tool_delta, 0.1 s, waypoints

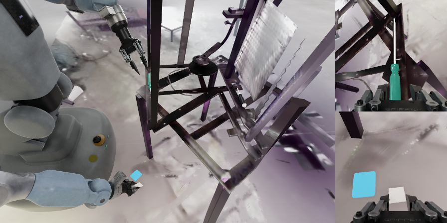R -169 977 334, 36 86 37, 71 0 -71, 29. L -104 410 603, 44 76 -48, -88 47 -7, 40. Camera 1026, 0 74 67, 100 0 0

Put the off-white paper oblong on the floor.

R496498507499499500489 L500501500500500500501
